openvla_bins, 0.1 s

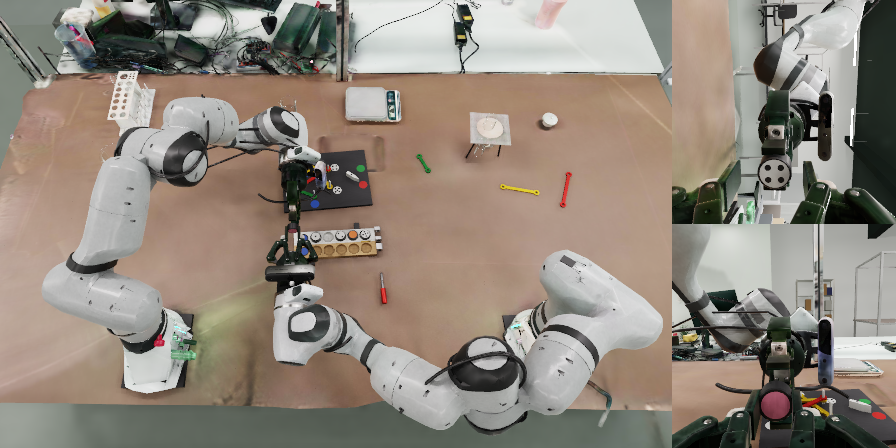R -118 21 1241, -4 -89 45, 100 -3 1, 29. L -116 -5 1255, 3 89 -45, 0 -45 -89, 55. Camera 1286, 0 -45 -89

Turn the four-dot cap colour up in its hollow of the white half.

128 131 127 127 128 129 1 127 119 132 128 128 128 163
